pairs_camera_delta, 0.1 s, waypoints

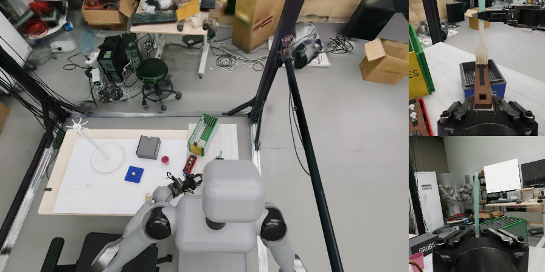R 80 120 1247, -59 -71 39, 80 -45 38, 6. L -8 242 1308, 69 -20 70, 60 70 -39, 30. Camera 1365, -1 -47 -88

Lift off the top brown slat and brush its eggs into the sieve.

R: position x=+6 y=-10 z=-11 rotation rx=-0.1 ry=+0.3 rz=+0.3 grip=-6 | L: position x=-1 y=-1 z=+0 rotation rx=+0.4 ry=-0.3 rz=-0.6 grip=-12
